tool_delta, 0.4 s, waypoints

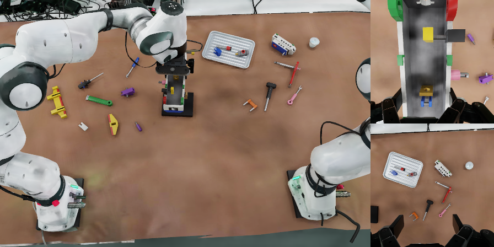R 466 752 883, -4 100 8, 100 3 4, 87. L -35 965 673, 1 100 -1, -100 1 5, 77. Camera 1221, 0 90 43, 100 0 0

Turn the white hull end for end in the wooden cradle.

L498497499500499499460
